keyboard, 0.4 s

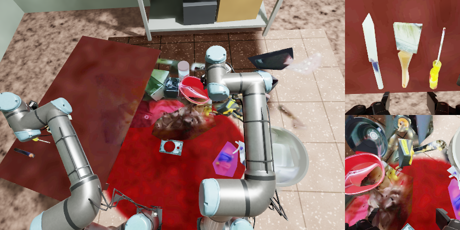R 129 857 484, 5 100 2, 55 -1 -84, 88. L -810 838 380, -47 87 17, -34 0 -94, 62. Camera 1266, -7 91 40, 100 8 0

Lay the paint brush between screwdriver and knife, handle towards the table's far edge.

-
